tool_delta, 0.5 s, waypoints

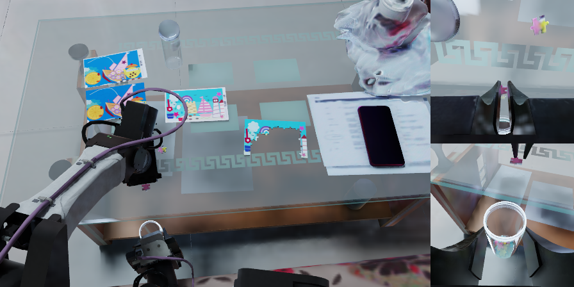R -148 833 226, -33 13 94, 94 -3 33, 51. L -165 778 346, -5 92 40, 99 -1 15, 10. Camera 794, -1 87 49, 100 1 0

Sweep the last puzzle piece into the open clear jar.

R500500500500500500489 L439496481503488500501
